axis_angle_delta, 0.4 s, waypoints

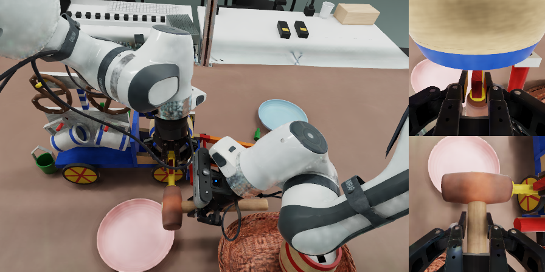R 198 117 128, 11 46 -88, 99 -1 11, 30. L 302 172 155, -17 0 -99, -1 -100 0, 21. Camera -107 182 745, 65 -14 -75, -9 -99 10

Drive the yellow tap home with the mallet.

right position: 0.9 0.0 -0.1; rotation: 0.16 0.21 -0.96 0.3; gripper: 0.0
left position: 0.4 0.1 1.6; rotation: -0.75 -0.65 0.09 0.1; gripper: 3.4
